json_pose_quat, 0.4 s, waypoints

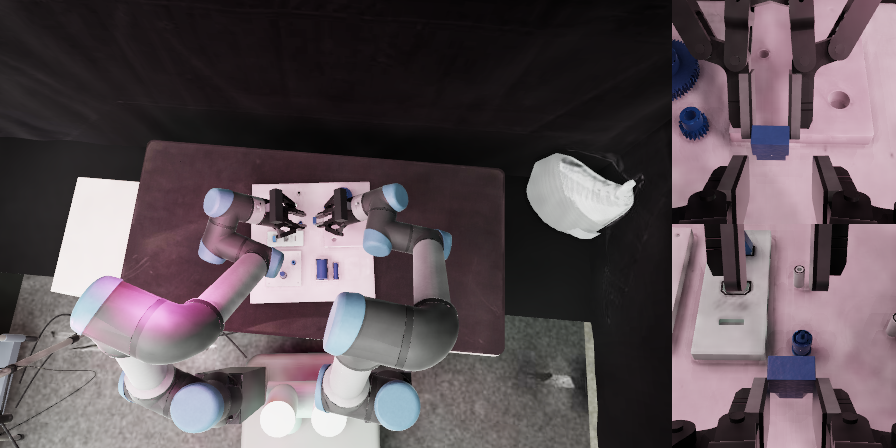R 518 -57 74, -2 71 -70, 100 3 0, 19. L 510 6 106, 2 -70 -71, -100 -3 0, 28. Camera 140 -86 1445, 26 -1 -97, -1 -100 1
{"right": {"position": [0.518, -0.057, 0.074], "rotation": [0.277, -0.644, -0.662, -0.266], "gripper": 0.019}, "left": {"position": [0.510, 0.006, 0.106], "rotation": [0.265, 0.666, -0.642, 0.272], "gripper": 0.028}}

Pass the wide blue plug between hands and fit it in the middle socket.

{"right": {"position": [0.511, -0.044, 0.075], "rotation": [0.274, -0.643, -0.662, -0.269], "gripper": 0.000}, "left": {"position": [0.510, 0.006, 0.105], "rotation": [0.269, 0.659, -0.647, 0.274]}}
